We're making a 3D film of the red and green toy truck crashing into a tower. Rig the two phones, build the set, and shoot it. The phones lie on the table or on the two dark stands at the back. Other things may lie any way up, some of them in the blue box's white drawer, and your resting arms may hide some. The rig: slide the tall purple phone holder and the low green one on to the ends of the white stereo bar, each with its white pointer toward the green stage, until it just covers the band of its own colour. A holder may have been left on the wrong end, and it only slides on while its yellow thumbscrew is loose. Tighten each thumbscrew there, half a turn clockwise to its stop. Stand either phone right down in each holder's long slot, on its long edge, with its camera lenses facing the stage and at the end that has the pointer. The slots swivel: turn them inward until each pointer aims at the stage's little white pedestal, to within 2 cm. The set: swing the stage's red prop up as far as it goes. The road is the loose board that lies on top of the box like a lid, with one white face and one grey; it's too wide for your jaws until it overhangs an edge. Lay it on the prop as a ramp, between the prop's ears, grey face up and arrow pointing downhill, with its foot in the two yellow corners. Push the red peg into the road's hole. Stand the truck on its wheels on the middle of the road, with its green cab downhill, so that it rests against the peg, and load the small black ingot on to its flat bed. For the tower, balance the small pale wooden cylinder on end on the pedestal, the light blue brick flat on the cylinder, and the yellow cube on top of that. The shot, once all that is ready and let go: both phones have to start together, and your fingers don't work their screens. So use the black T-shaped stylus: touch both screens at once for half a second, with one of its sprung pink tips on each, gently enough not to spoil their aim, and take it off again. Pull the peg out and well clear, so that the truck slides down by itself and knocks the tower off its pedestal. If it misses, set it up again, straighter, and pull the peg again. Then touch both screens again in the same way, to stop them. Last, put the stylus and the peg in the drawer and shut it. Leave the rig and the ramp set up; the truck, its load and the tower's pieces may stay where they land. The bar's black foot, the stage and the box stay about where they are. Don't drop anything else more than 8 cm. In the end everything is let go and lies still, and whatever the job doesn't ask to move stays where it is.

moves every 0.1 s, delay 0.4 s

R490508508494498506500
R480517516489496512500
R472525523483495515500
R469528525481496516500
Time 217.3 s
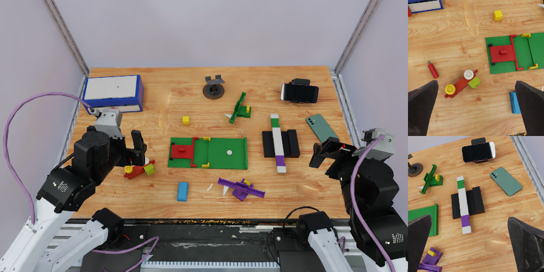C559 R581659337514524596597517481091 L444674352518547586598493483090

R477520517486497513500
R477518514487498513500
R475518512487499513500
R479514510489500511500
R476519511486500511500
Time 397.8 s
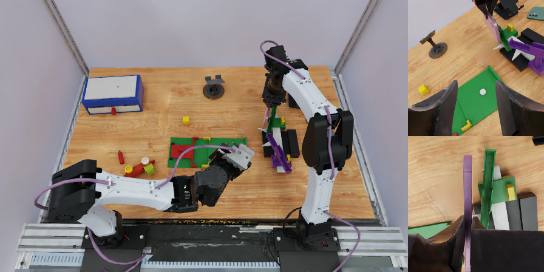C559 R557706407509591541596502473008 L521680351549511587581532451042

R515489499507501495493
R514487502507501496493
R513485504507502496493
R512485505507502496493
R512485504507502496493
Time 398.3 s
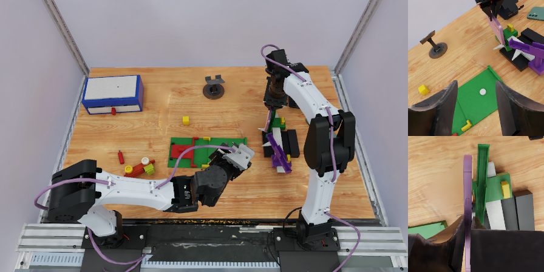C559 R559708405511591540596501473008 L521680351549511587581532451042

R511485504507502496493
R510487503507501497493
R508491502505501497493
R504497502
R501502502
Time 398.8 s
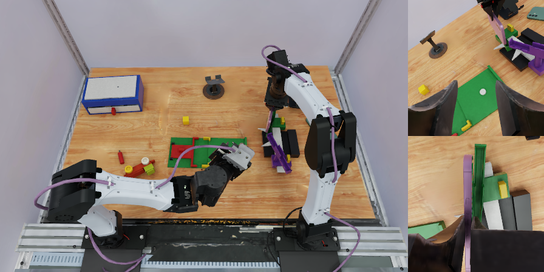C559 R560705406512589544596500473008 L521680351549511587581532451042

R499505501
R498505500
R498505499
R498505499
R499505499
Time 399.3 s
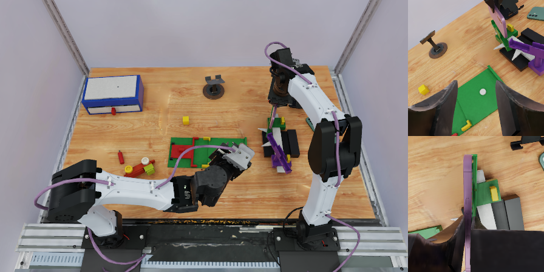C559 R562703407515587548596499472008 L521680351549511587581532451042

R499505499
R499505500
R499504500
R500504500
R500504500
R499504500
R499503500
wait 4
R500502501
R500504501
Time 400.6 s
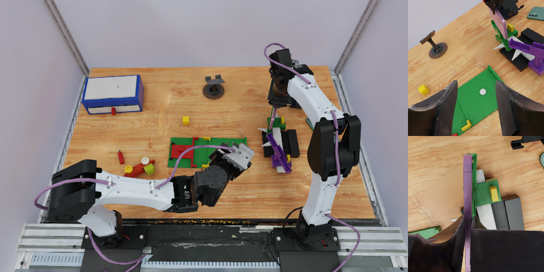C559 R562704407515587547596499472008 L521680351549511587581532451042

R500507501
R499509501
R499509501
R499508502
R499508502
R499508502
R499508501
R499507501
R500506501500500501493
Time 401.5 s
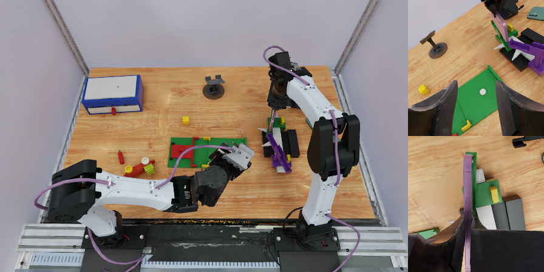C559 R562707407515587546596498472008 L521680351549511587581532451042

R500504500
R499503501
R499502500
hold
hold
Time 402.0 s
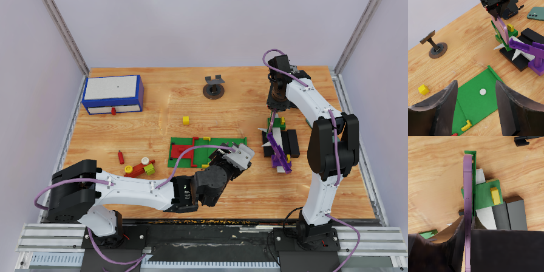C559 R562710406515588546596498472008 L521680351549511587581532451042

R499502502
R499504504
R499507503
R500510502
R500509500
R500507499
R500503501
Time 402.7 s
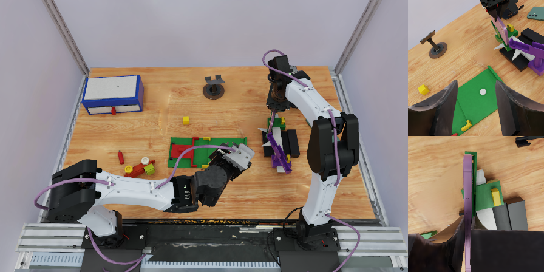C559 R562711407515588546596498472008 L521680351549511587581532451042

R500502501
R500502501
R500502501
R500502501
R500502501
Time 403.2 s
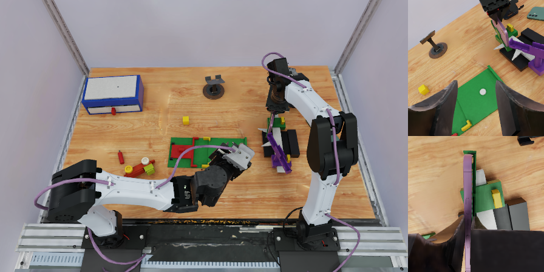C559 R562713406515588546596498472008 L521680351549511587581532451042

R500502500
R500502500
R500502500
R498501501500492500493
R496501502500485500493
R496501501500480500493
R495501500500477500493
R495501500500475500493
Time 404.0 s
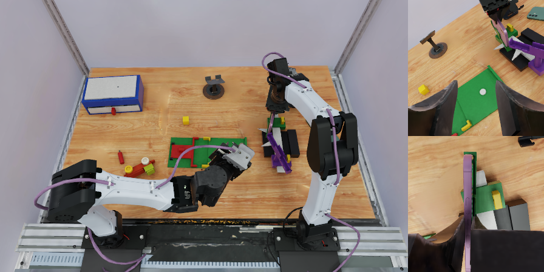C559 R562713407514587546596499473008 L521680351549511587581532451042

R495501499500475500493
R495501498500474500493
R495501498500474499493
R495501497500474499493
R496501497499474499493
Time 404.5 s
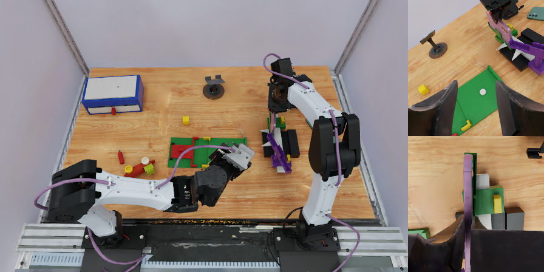C559 R562713407504587548600499493008 L521680351549511587581532451042

R496502496499474499493
R496502496499474499493
R496502496499476499493
R497501496499477499493
R498501497499481499493
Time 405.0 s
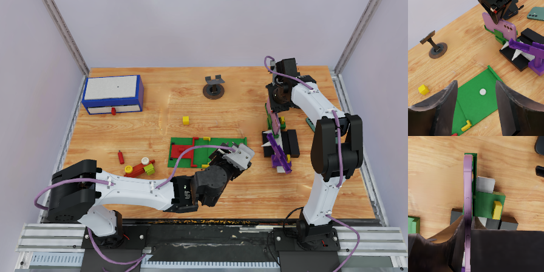C559 R562713407491587548598499521008 L521680351549511587581532451042

R499501498499485499493
R499501498499489500493
R499501499499492500493
R500501499499494500493
R500501499498495499493
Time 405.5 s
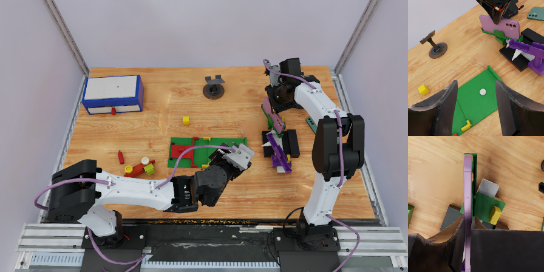C559 R561713406482587546592499538008 L521680351549511587581532451042

R500501499498496499493
R500501499498497499493
R500501499499498500529
R500501499499499500529
R500500498499500500525
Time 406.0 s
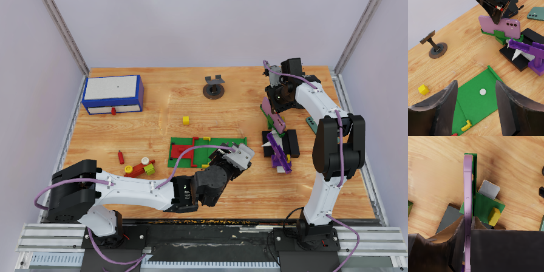C559 R561713406480587545590499543008 L521680351549511587581532451042

R498498498
R498496498
R498496499
R498496499
R498494497499501501500
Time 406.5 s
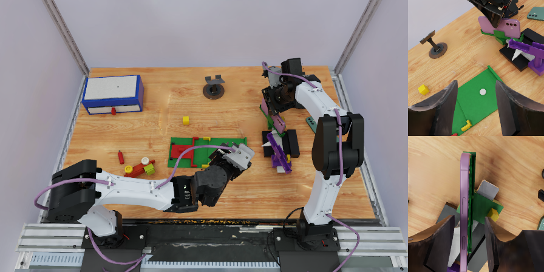C559 R562714406480588544589498546035 L521680351549511587581532451042

R499492493498501501500
R500487492
R500483492498501500500
R501477495
R501471498502501501500
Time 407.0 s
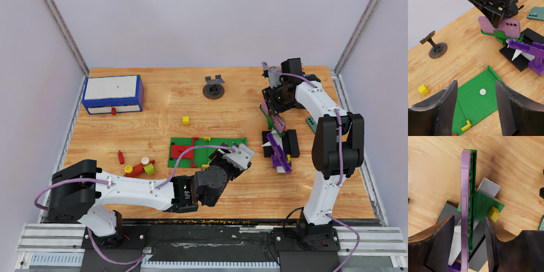C559 R562714405480588543589498545035 L521680351549511587581532451042

R502473499503501501500
R501476498503501501500
R500480498503500501500
R500482499503501501500
R500485498503501501500
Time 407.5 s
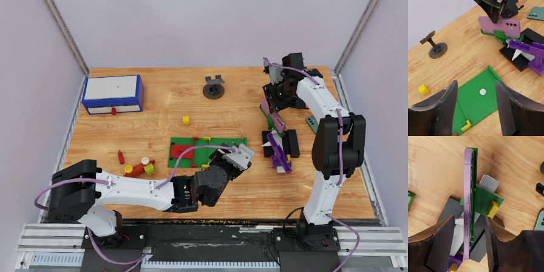C559 R562708405480589541589499545035 L521680351549511587581532451042

R501486498503501500500
R501487499503500500500
R501487499504500500500
R500488499503500500500
R500491500
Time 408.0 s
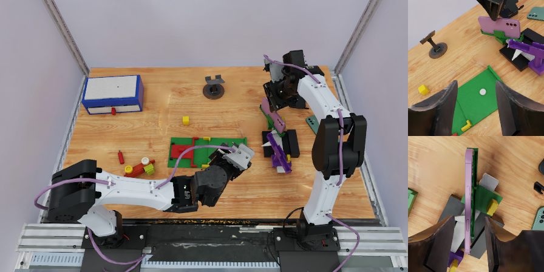C559 R562707405480589541589500545035 L521680351549511587581532451042

R500498500
R500503500
R501504500
R500504500
R500504500
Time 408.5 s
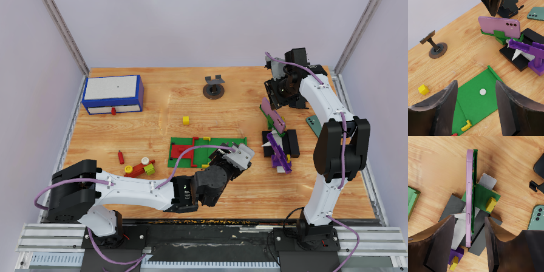C559 R562702405479587544589498545035 L521680351549511587581532451042

R500504500
R500503500
R501503500
R501503500
R501503501
R500503501
R500503501
R500503501
R500503501
R500502500
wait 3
R507489506502505500500
R513479511503510500500
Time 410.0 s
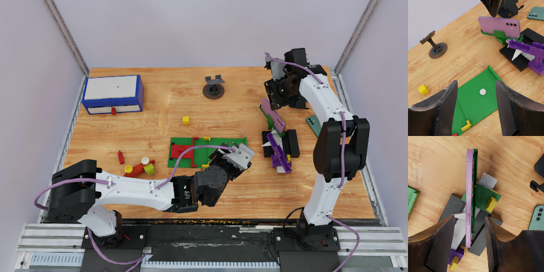C559 R562703405480588543589499545035 L521680351549511587581532451042

R520474522506514501500
R525475528509517501500
R523485523507515501500
R526494525507517501540
R530497531510519502540
R525497529510516501540
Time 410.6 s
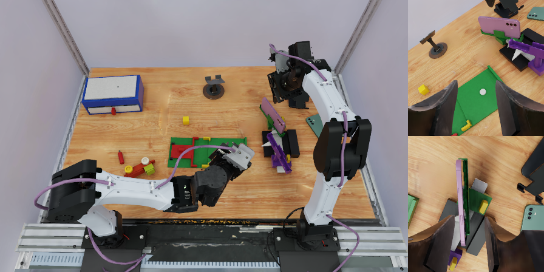C559 R565695410483584551593497536035 L521680351549511587581532451042

R529497531512517501517
R531498534513518501512
R527498530512515501500
R531504530512516502500
R534508531513517502500
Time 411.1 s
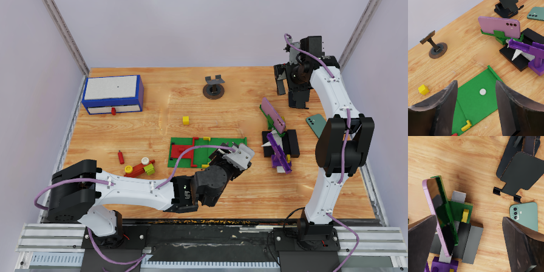C559 R575695417492581558598497518087 L521680351549511587581532451042

R527507526512514501500
R524518518508512501500
R519524511505509500500
R517526508503508501500
R516525507503508500500
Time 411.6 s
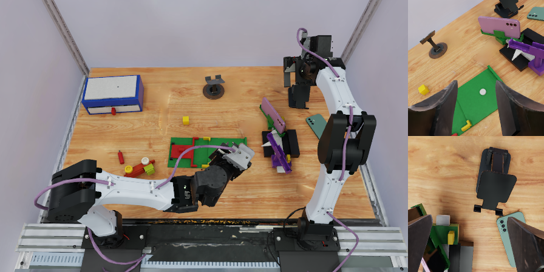C559 R585696427502574568600498499090 L521680351549511587581532451042

R513518506503506500500
R510515504502505500500
R507513503502504500500
R507514501501504500500
R507517500500504500500
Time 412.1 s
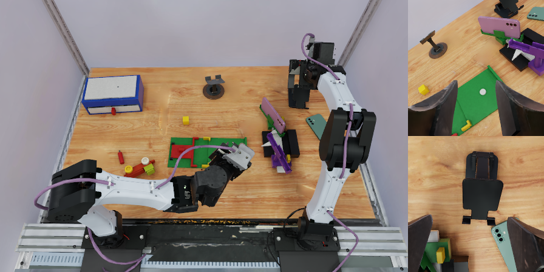C559 R590704429507573568600499491090 L521680351549511587581532451042

R507517499500503499500
R507517499500503499500
R507516499500503499500
R507512500
R506509501
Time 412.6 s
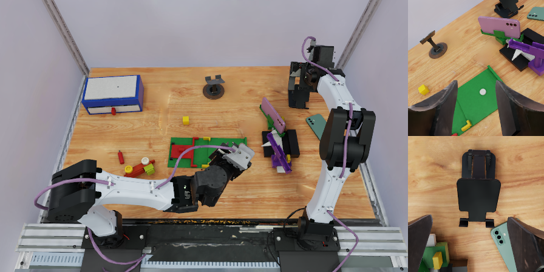C559 R591707429508573568599500489090 L521680351549511587581532451042

R505508500
R505507500
R504508500
R504507500
R504505500
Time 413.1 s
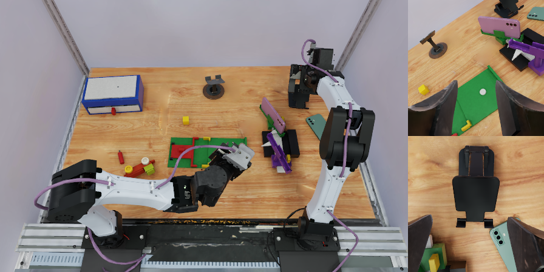C559 R592709428508574567599499489090 L521680351549511587581532451042

R503502501
R502500502
hold
hold
hold
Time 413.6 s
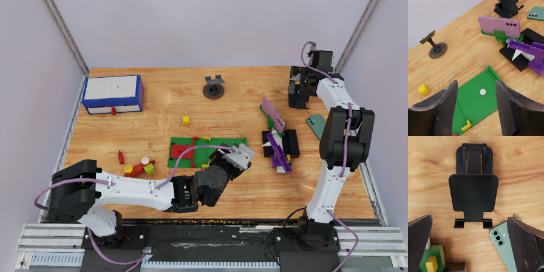C559 R593711428510573567599499487090 L521680351549511587581532451042

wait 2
R501507504
R502512508501499500500
R503518510500498500500
R504519511
R503515510
R502511511
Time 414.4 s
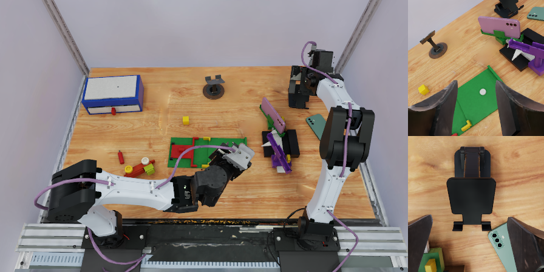C559 R593712429510573567599499486090 L521680351549511587581532451042

R500506509501498500500
R499504508
R499499507
R499494507502498500500
R499491507503498500500
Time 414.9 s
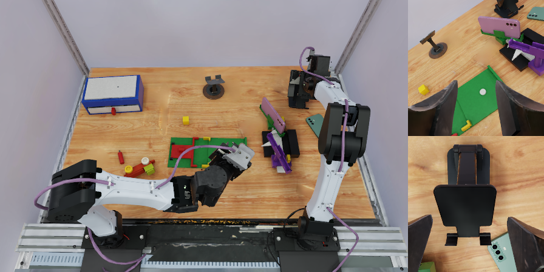C559 R595721431511574566599499485090 L521680351549511587581532451042

R499490508503498500500
R499490507503498500466
R499490507503498500466
R499490507503498500475
R500491507503498499492
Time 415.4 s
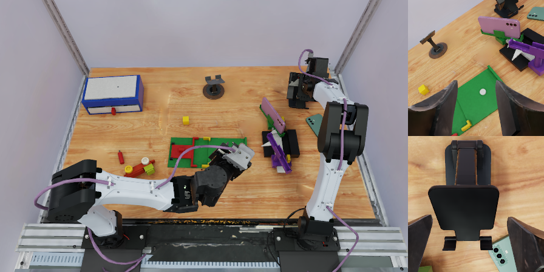C559 R595723431510575565599499486090 L521680351549511587581532451042

R501491506502499499492
R501491505502499499492
R500493505
R500497504499500500490
R500500506
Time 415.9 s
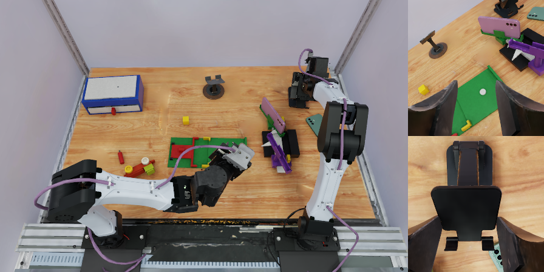C559 R595722433510575566599499487064 L521680351549511587581532451042

R500501509
R499503509
R499503508
R498503506499501500490
R498502505
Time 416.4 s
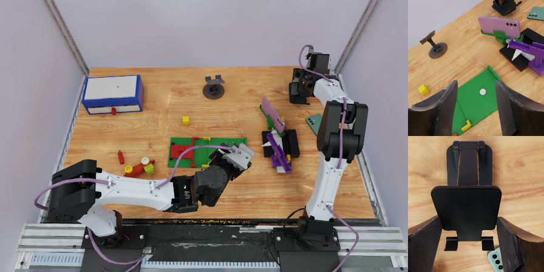C559 R595720436510573567599498487064 L521680351549511587581532451042

R498501505
R499500507
R499500506
R499501504
R498502501
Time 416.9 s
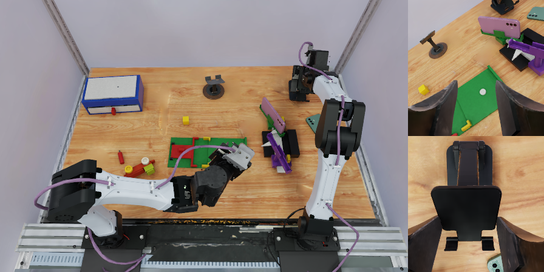C559 R596720440510574567599498487064 L521680351549511587581532451042

R498502499
R498502498
R498501498
R498501499
R498501499
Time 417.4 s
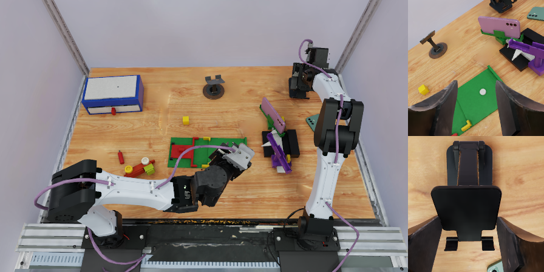C559 R596720442510573567599498487064 L521680351549511587581532451042

hold
hold
hold
R499500500501501500524
R499500500501501500524
